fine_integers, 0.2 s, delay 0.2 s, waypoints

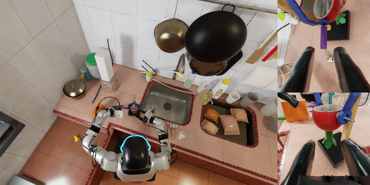R 363 -30 88, 55 81 -21, 82 -57 -2, 39. L 379 108 143, 53 -59 -60, -73 3 -68, 28. Camera -105 -2 1131, 54 -2 -84, -1 -100 2
36309,-2968,8791,-18344,-9440,-14660,3918,37873,10760,14251,-16452,21928,-13651,2809

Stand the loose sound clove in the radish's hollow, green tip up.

36276,-3160,8802,-18383,-9248,-14639,3960,37892,10902,14378,-16468,21878,-13750,2784
